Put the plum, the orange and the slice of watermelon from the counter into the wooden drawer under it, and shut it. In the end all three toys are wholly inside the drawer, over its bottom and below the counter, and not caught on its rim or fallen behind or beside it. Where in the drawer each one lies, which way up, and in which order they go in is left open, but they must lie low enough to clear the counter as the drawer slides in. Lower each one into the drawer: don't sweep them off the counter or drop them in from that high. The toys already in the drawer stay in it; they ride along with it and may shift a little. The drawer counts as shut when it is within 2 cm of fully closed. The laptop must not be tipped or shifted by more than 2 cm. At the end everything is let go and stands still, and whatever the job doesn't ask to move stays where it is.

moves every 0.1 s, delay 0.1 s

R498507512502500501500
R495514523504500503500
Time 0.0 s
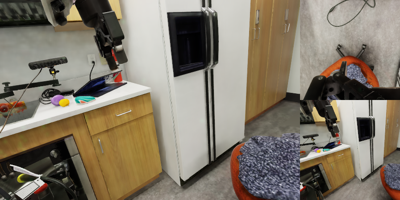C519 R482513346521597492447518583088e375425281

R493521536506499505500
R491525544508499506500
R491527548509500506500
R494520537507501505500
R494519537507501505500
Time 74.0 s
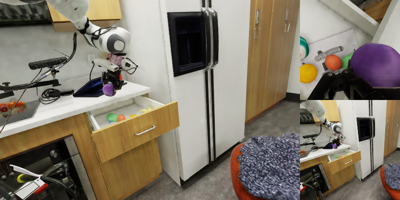C519 R431553454454589501420458543068e429451347

R521509458495507490490
R519514454495507488490
R519519448494508485490
R514514452495507487490
R506517452495507486490
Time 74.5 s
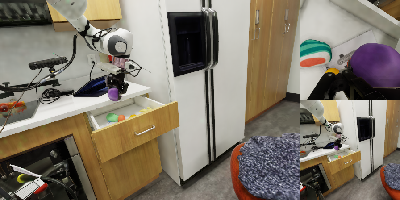C519 R440559445462592501421466551068e428447343

R499521451496507485490
R495527448496507484490
R494522454496505486490
R490524457496505486490
R488526461497506485490
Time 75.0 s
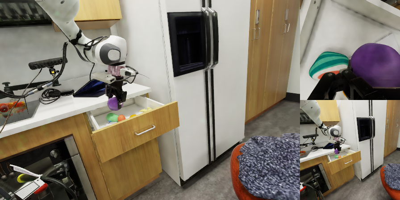C519 R441569434474597502421478557068e424442339

R486531462497507484490
R487524466498505487490
R488527469498505488490
R491529472499505488490
R492533474499506487490
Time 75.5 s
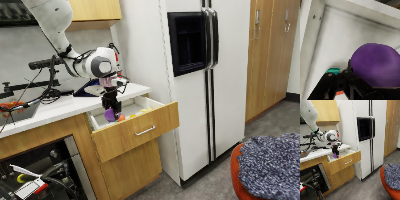C519 R437582427487599501423489563068e421441340

R491530478499505490490
R491530483499503493490
R494527487500502495490
R497524489500501495490
R498521489500501496490
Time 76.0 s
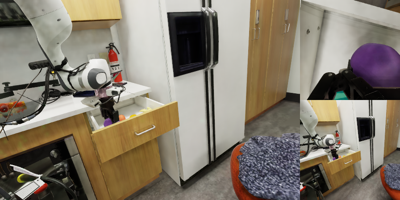C519 R435593423497600501425497566068e419444345

R497516489500501497490
R497512491
R497509492
R498508492
R497508493
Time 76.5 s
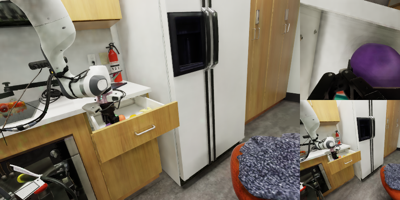C519 R435600422498600501425498567068e420447348

R497508493
R497509494
R498506495500500498520
R498503495500500498520
R498501495500500498520
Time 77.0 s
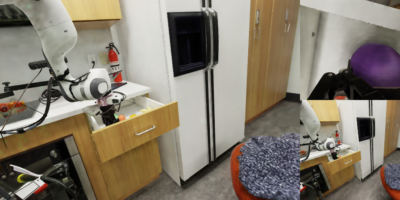C519 R435602422498600501425498567071e420449350

R498501495500500498513
R498500495
R498500496
R497500495
R497500495
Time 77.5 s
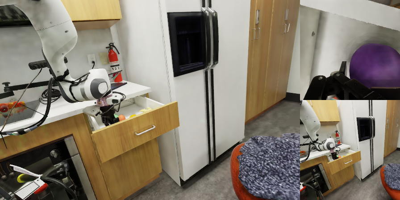C519 R435603422500600501425499566088e420449350

R498499495
R498499495
R499498496
R500497497
R500497498
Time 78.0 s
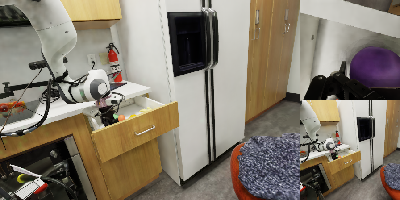C519 R435604421500600501425499567088e420449350

R500496499
R500496499
R500496499
R500497499
R500498499
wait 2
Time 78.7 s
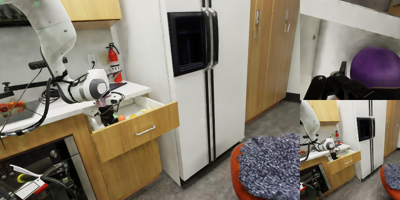C519 R435603421500600502425499567088e419448349

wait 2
R500486500
R500472500
R501449499501501502500
R501430497501502504500
R510421490505504510460
R520420484508505515460
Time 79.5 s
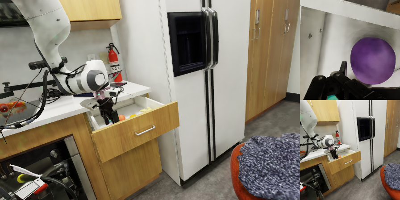C519 R436590422500600503427498568087e418442342

R536432476511506518460
R548445472513507519460
R549464475513506518460
R545477482513506517460
R538486490513505516470
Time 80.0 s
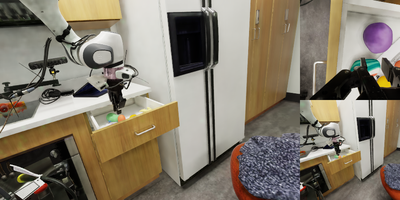C519 R452567413481597516438475574023e418431324

R536492497514505516484
R539494503515505516495
R540496507515505515500
R544503510516506515500
R547509512517506516500
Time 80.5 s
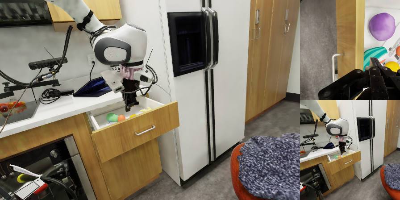C519 R467564406468590530451457576000e424432319

R547512513517506515500
R549517514517506515500
R550520516518507514500
R550521518518507513500
R549525521519507513500
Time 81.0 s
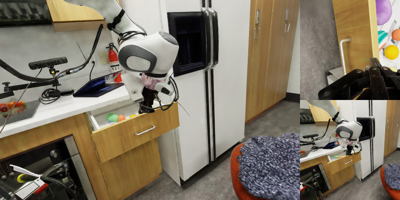C519 R481569404458579545467441573000e438440318

R548529524519508512500
R548532526519508511500
R538525524517506509500
R534527528516506508500
R532529532517506508500
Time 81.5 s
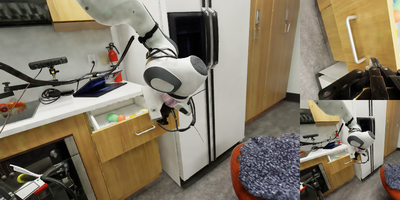C519 R494579406454567558482429568000e454453318

R528525532516506506500
R523525535515506506500
R518524536515506505500
R511518538514505504500
R507513538513505503500
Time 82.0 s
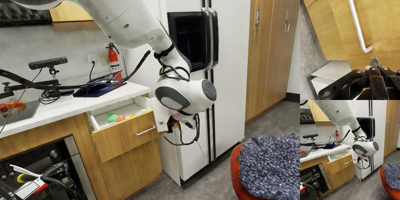C519 R498590413452558566492422562000e462466320

R503507537511504502500
R502503537509504500500
R498501542508503499500
R494500548507503498500
R487500557507503499500
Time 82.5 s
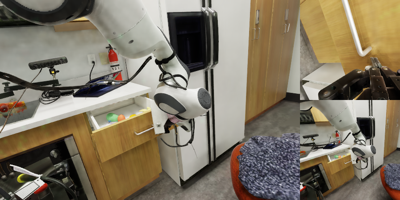C519 R495592421452553569495419559000e464471322

R482500565507503499500
R478500568507503500500
R484500558506503501500
R485500556506503501500
R486500555506504502500
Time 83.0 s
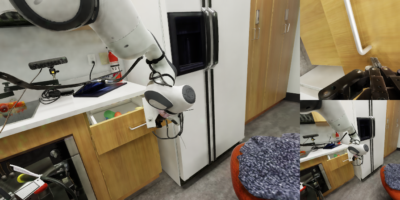C519 R486592435452554569492419558000e461472328

R486500557506504502500
R489500550505505502500
R488500554505505503500
R486500556505505503500
R484500560505504503500
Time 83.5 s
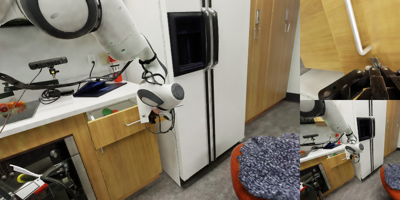C519 R478592447452554570492419557000e459474334

R488500554505504503500
R486500556505505503500
R485500558506505503500
R484500560506505503500
R490500551505505503500
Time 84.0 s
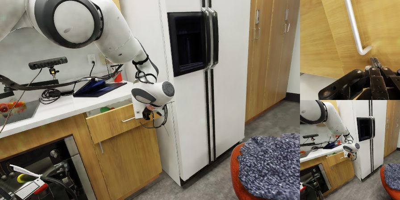C519 R470592460452554569491419557000e456477341

R488500553505505503500
R488500553505505503500
R493501545505505503500
R494501544505505503500
R495501542505505503500
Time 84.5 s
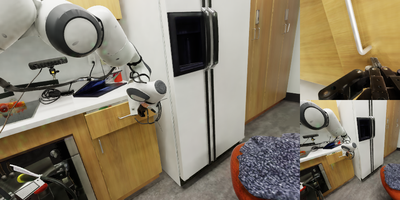C519 R462592472452554569491418557000e453481347

R499501535505505503500
R500501533505505503500
R501501531505505503500
R501501531505506503500
R501501531504506503500
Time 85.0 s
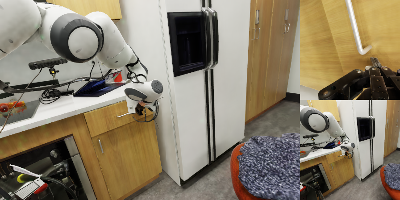C519 R459591478452553570491418557000e450483350

R502501528504505503500
R502501527504505503500
R503501526504505502500
R503501525504505502500
R503501525504505502500
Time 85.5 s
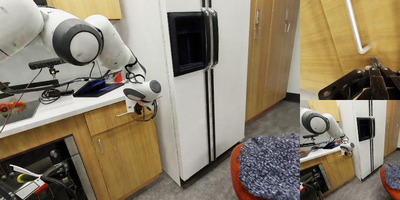C519 R457591481452553570492418557000e449485352

R502501526504504502500
R502501525504504503500
R503501523504504503500
R502501523504504503500
R502501522504504503500
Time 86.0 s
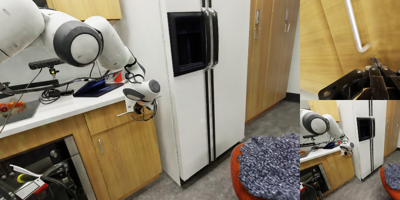C519 R457591483453553570492418557000e449486353

R501501522504504503500
R501501522504504503500
R501501522504504502500
R501501522504504502500
R501501522504504502500
R506501514504504502500
R511501506504504502500
R517496493504504502540
R523492480504504502540
R524489474504503502540
R520477466504502502540
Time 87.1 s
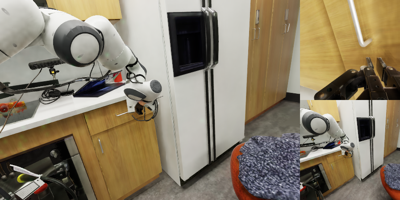C519 R460591481454553571493418557020e450485351

R514465462504501502540
R508464466504501502540
R505466471504500502538
R501477481504500501527
R499487490504500501515
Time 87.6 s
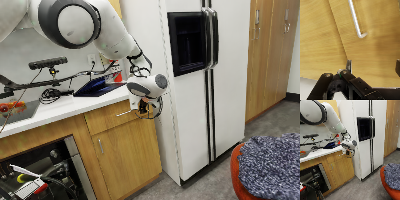C519 R467583470454553572495418557079e453475343

R497494497504501501500
R498496500505501502500
R500497502505501502500
R502496502505501501500
R502496502505501501500
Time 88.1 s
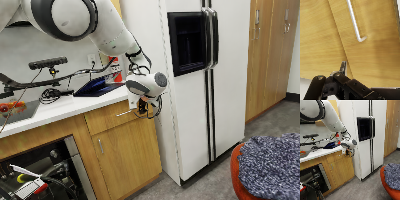C519 R466581468454552571495418557088e453472341

R502497501504501501500
R501499501
hold
R500502502
R500502503
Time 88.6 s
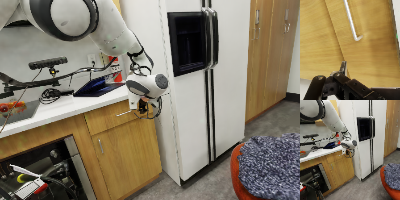C519 R466580468454549574496416554088e454472340

R500502503
R501502502
R502501502
R502500502
R503500502
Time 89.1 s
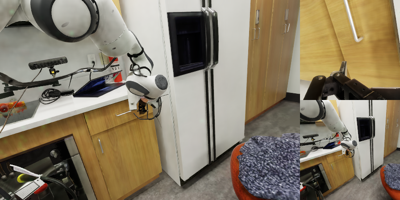C519 R466580468454549574496416554088e454473340

R503500502
R502500502
R502500502
R501501502
hold
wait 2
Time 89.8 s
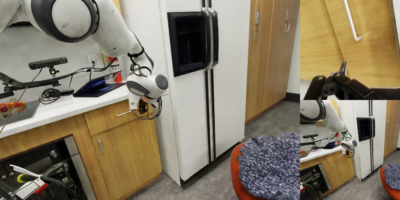C519 R466580468454549574496416553088e454473340

hold
hold
hold
hold
hold
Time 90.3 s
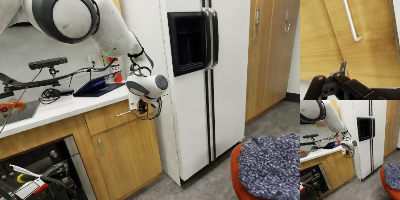C519 R466580468454549574496415553088e454473341

done
